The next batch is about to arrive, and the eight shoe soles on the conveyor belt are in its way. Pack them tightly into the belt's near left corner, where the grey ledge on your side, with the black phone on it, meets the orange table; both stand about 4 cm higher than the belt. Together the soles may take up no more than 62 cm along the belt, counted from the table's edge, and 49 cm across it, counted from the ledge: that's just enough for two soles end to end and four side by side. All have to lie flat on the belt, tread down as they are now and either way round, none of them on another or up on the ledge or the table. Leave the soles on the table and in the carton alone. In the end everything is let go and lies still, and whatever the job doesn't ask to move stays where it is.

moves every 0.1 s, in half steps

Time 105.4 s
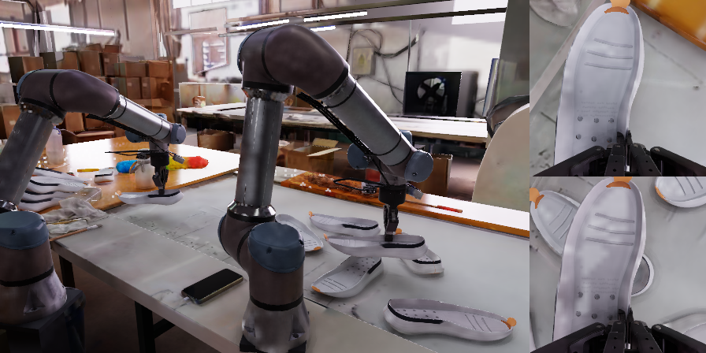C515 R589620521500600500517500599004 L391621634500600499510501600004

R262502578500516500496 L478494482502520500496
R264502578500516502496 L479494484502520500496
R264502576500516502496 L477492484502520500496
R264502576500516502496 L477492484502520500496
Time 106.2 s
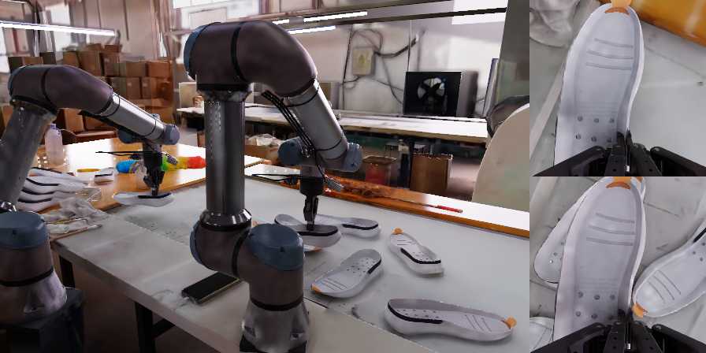C515 R533620540500600500530500595004 L386621630500600500526501596004

R264504578500516500496 L477494484502520500496
R264502578500516500496 L477494484502520500496
R264502578500516500496 L477494484500520500496
R262502578498516500496 L477492484500520500496
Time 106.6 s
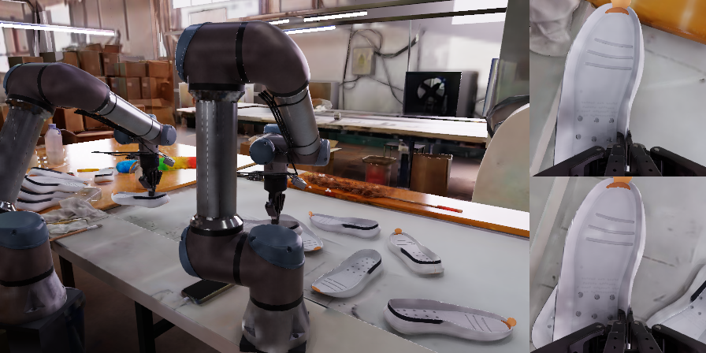C515 R505620550500600501537499593004 L383621627500600499534501594004

R262502578498516500496 L476492482500518500496
R262504576498516500496 L476492482502518500496
R262504576498516500496 L476494482502520500496
R266504575500516500496 L479494484502520500496
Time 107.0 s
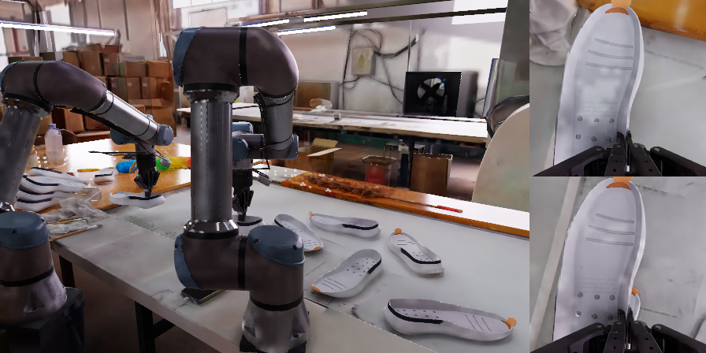C515 R477620560500600500543500590004 L380621625500600499542501591004

R268504575500516500496 L479494484502520500496
R293504566500514500496 L481494485502518500496
R315504558500512500496 L483494487502514500496
R361504542498510500496 L486494490502510500496
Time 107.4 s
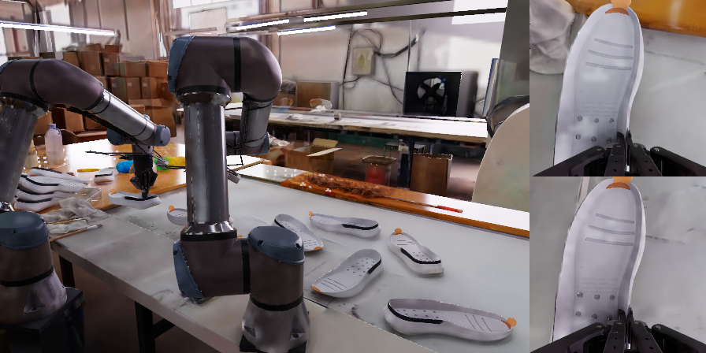C515 R451620569500600500548499588004 L378621623500600499548501587003

R402506530498508500496 L491494494502508500496
R438506517 L493494497
R465506508 L496494499
R482504503 L498492500
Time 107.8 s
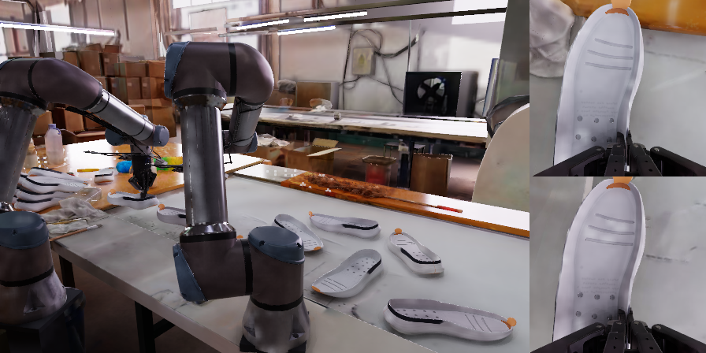C515 R442620572500600500551500586004 L377621622500600499551501586003

R490504502 L500492502
R496504499 L500494502
R498504498 L500496502
R498504498
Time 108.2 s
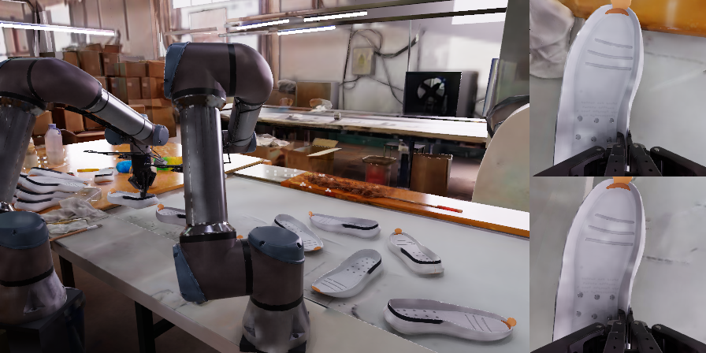C515 R441620572500600500551500586004 L377620622500600500551500586003

hold
hold
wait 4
R493504507 L500506500
R484508515500498500496 L500510500
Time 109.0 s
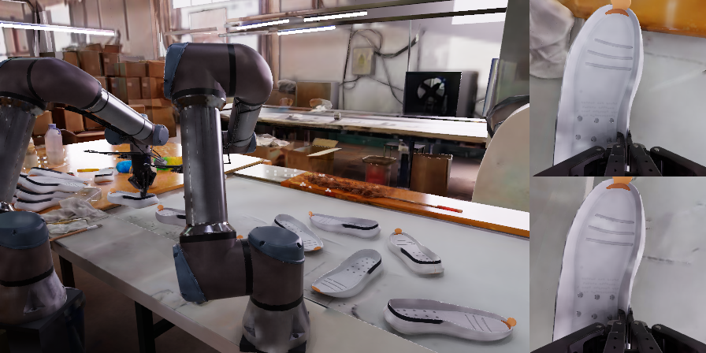C515 R441620572500600499551500586004 L377620622500600500551500586003

R474526525 L500528502500498500496
R465542531 L502544502
R471560528502498500496 L502564502
R477576520 L500580500
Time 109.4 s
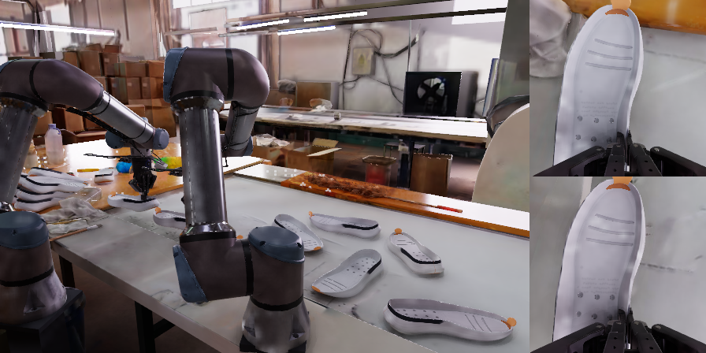C515 R438625575500600499550500586004 L377625623500600500550500586004

R486580513 L500584500
R493582507 L500586500
R496574503 L500576500
R498566500 L500568500
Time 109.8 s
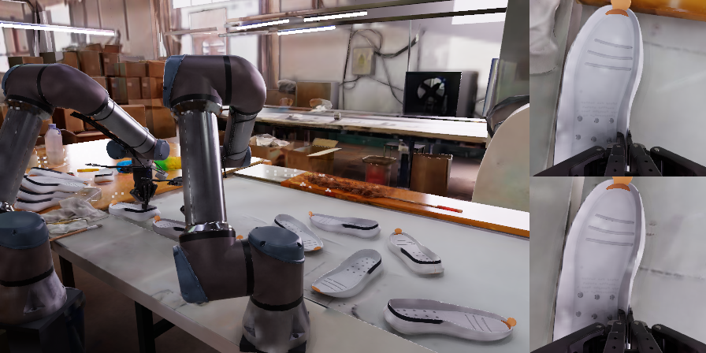C515 R436634576500600500550500587004 L377634623500600500550500586004

R500552500 L500554498
R500540498 L500542498
R502528498500500500515 L500528498498500500515
R502518498500500500515 L500518500498500500515
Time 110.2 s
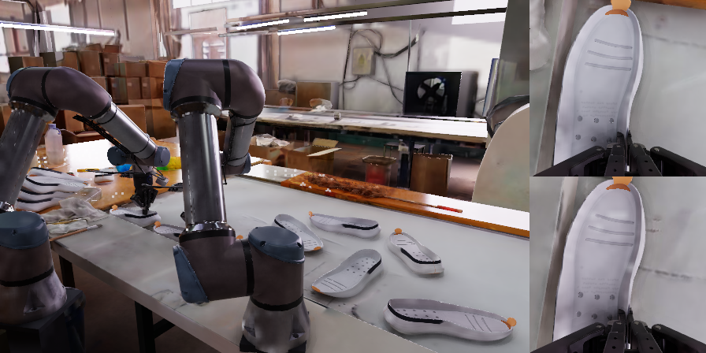C515 R436639576500600500550500587004 L377640623500600500550500586004

R502510498500500500515 L500512500500500500515
R502506500498500500515 L500506500500500500515
R502504500498500500506
hold
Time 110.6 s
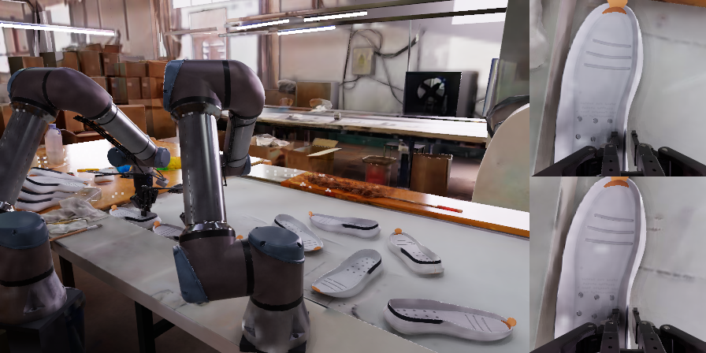C515 R436640576500600500550500587018 L377640623500600500550500587018

hold
hold
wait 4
R498486500 L500484500
R498474500 L500468500
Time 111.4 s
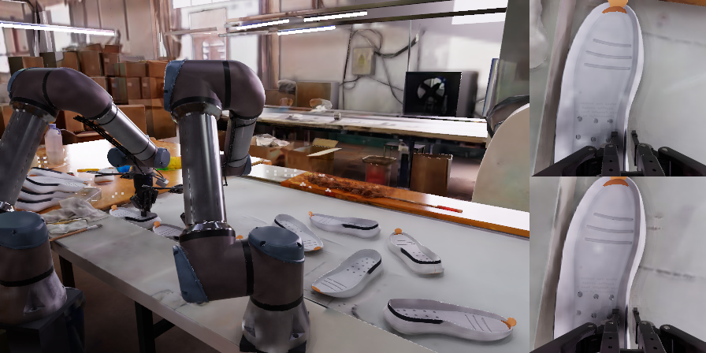C515 R436640576500600499550501587018 L377641623500600500550500587018

R498438500 L500422500
R500404500 L500378502
R514394501502500500521 L496340499500500500521
R531392502502500500521 L489314496500500500521
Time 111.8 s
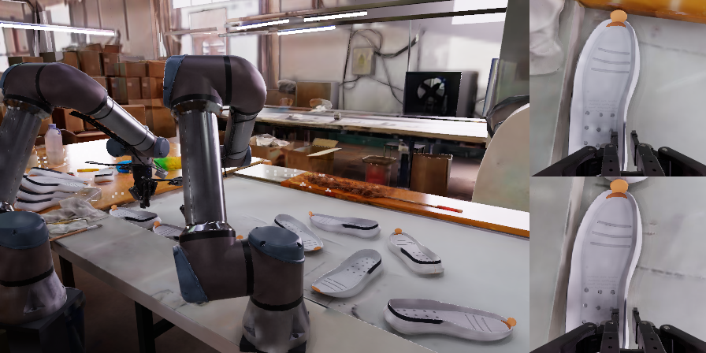C515 R437631576500600499550501587018 L377629622500600500550500587019

R574418507502498502521 L473300485500500500521
R612442510502498502521 L457292477500500500520
R659464514503500504509 L439288466502500500506
R692482514 L425286459
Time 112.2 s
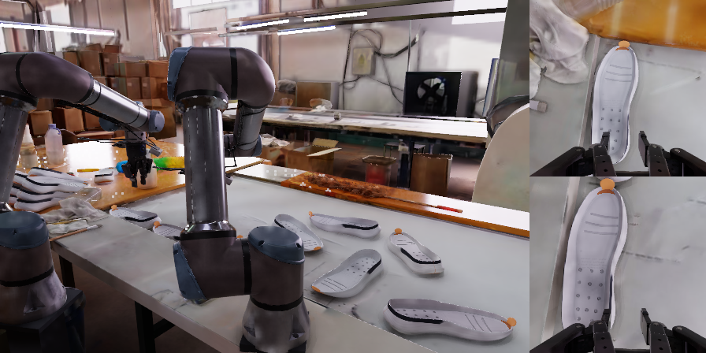C515 R449623578499600500549500587040 L372605620499600499550501587039

R716490515503500506500 L416294452
R731494517503500506500 L409304449
R739496515505500505500 L407340448
R743498517505500505500 L407374448
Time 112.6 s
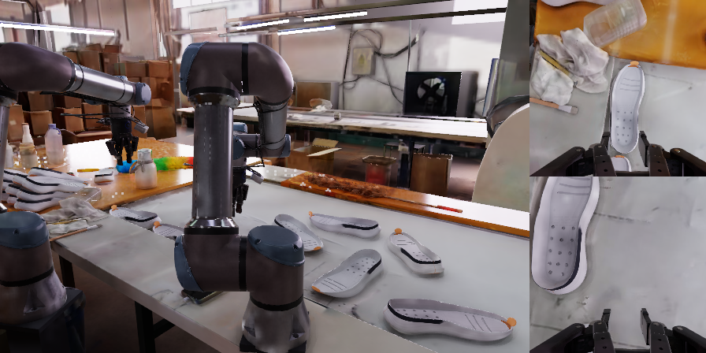C515 R476623580497600501550500587040 L362583614500600500550500587039

R743498517505500505500 L405416448
R745498516503500506500 L405448448
R745498516503500506500 L405470448
R745498516503500506500 L405486446
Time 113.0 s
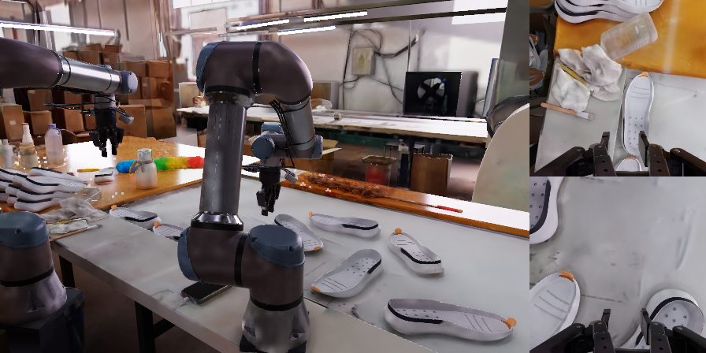C515 R506623582495600503550500587040 L350575608500600500550500587039

R745498518503498506500 L407492446
R745500518503498506500 L407494446
R745500518503498506500 L407496446
R745500518503500506500 L407496446
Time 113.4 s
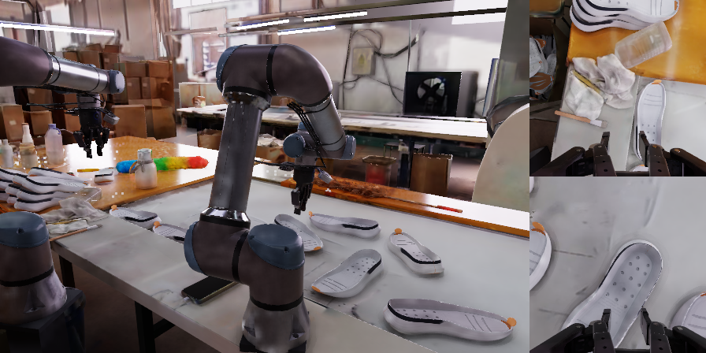C515 R535622585493600504549500587040 L339574602500600500550500587039

R741500517503500506500 L407496448
R735502516503500506500 L409496449
R706502513 L421496456
R677502510 L432496462
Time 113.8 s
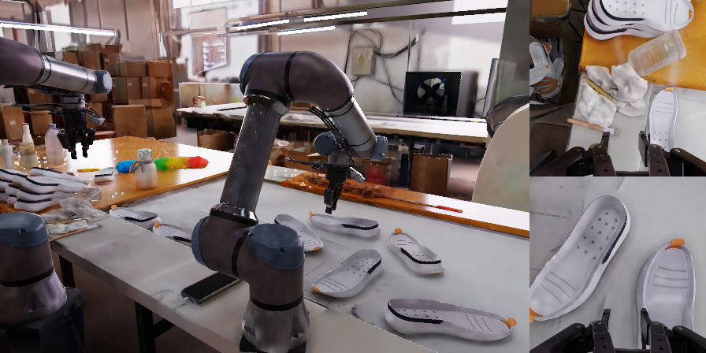C515 R563622587490599505549500587040 L328574596500600500550500587039

R627500507 L452496472
R586500505 L468498481
R551500503 L482498489
R527500501 L489498494
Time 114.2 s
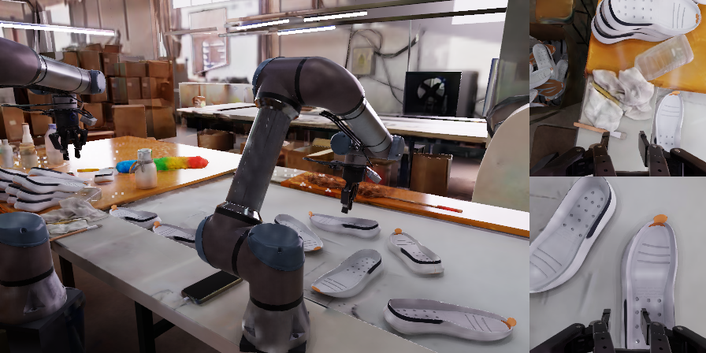C515 R575622588490599505549500587040 L324574593500600500550500587039

R513502502 L495496497
R506502501 L498496498
L500496498
hold
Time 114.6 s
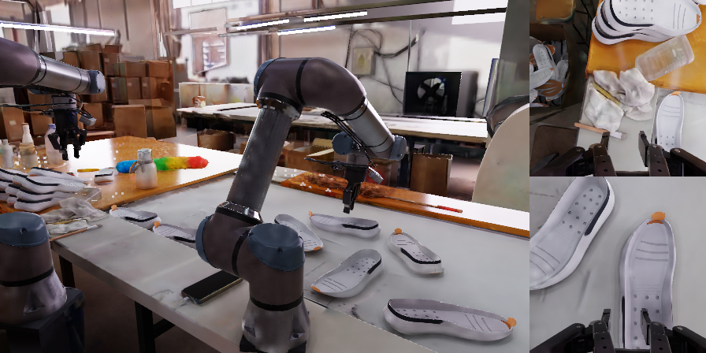C515 R577623588490599505549500587040 L323574593500600500550500587039

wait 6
R498504500
R498510500
R498536500502502502500
R498562500
R498580500
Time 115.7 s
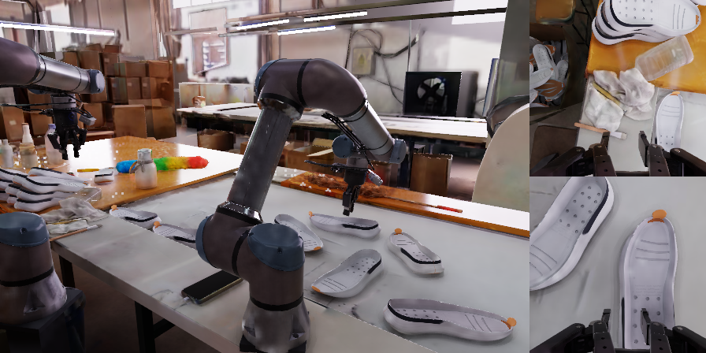C515 R576625588490599506549500587040 L323574593500600500550500587039

R500588500
R500582500
R500572500
R500554500
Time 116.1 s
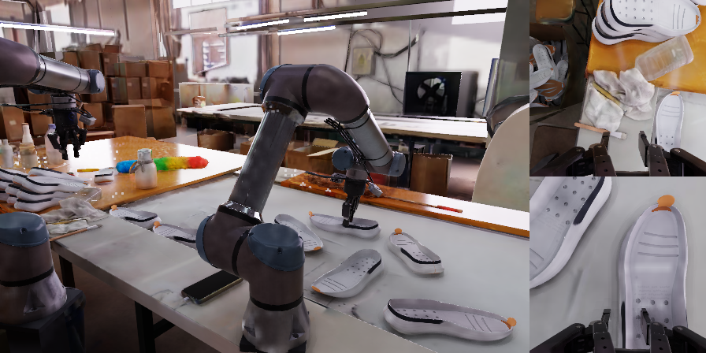C515 R577635588489599506550500587040 L323574593500600500550500587039

R500540498
R500526498
R500516498
R500510498500500500460
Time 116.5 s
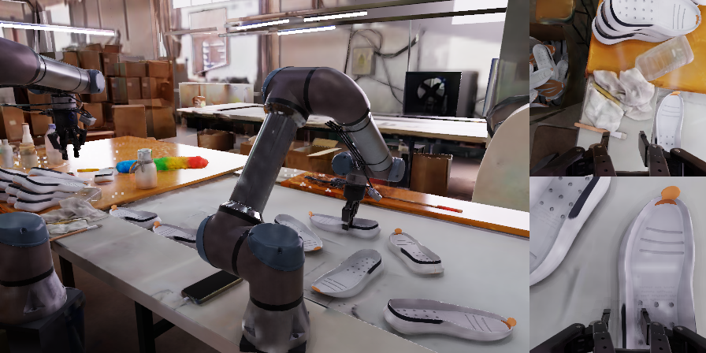C515 R577639588489599506550500587040 L323574593500600500550500587039

R500506500500500500460
R500504500500500500460
hold
R498500500500500500473
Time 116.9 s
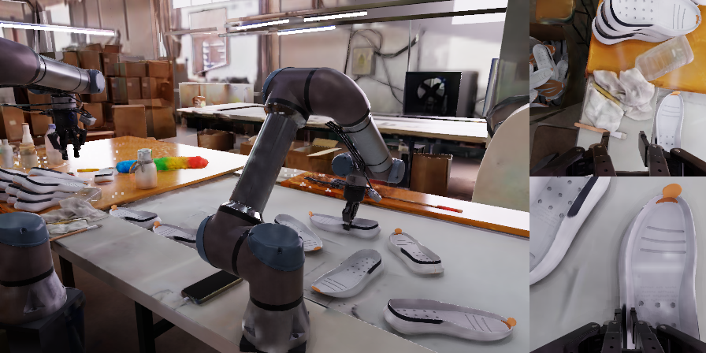C515 R577640588489599506550500587009 L323574593500600500550500587039

R498498500500500500487
R500498500500500500493
R500498500500500500493
R500490500500500500493
R500480500
R500450500
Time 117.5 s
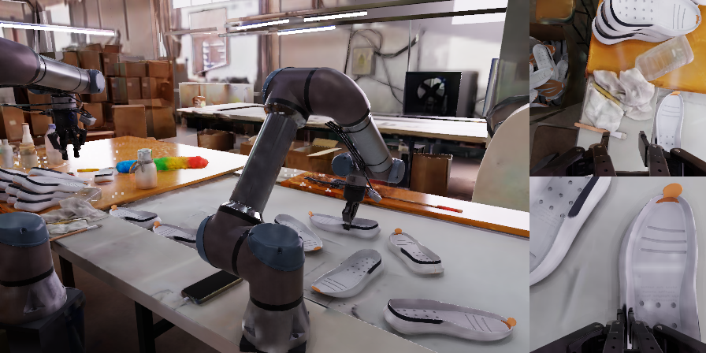C515 R576640588489599506550500587006 L323574593500600500550500587039

R500418502
R498392502
R496378503
R475392507
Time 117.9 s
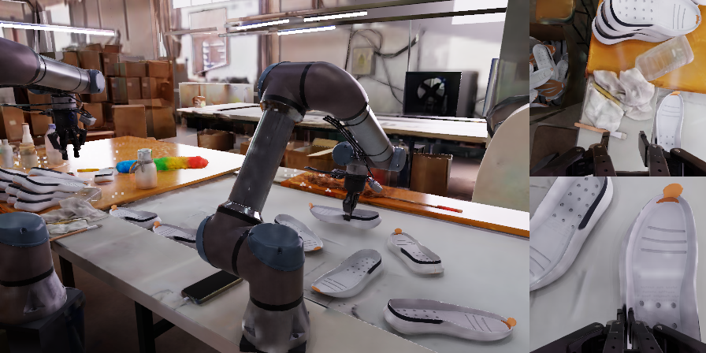C515 R576629588489599506550500587006 L323574593500600500550500587039

R453412513
R407440523
R367462530
R326478540
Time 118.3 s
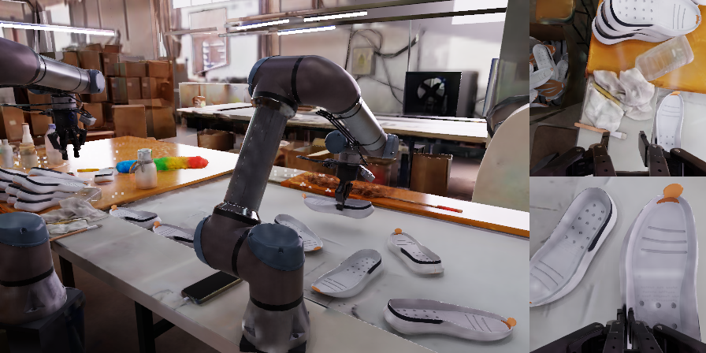C515 R567621590489599506550500587006 L323574593500600500550500587039

R294490544
R277494549500502498493
R265496551
R261496550
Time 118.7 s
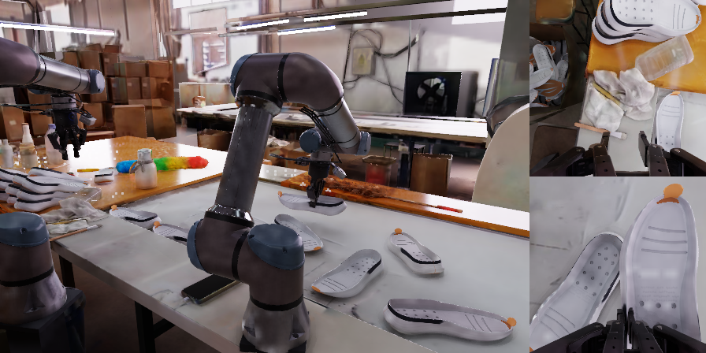C515 R541620596489599506550500586006 L323574593500600500550500587039

R259496550
R259496550
R257496550
R257498552
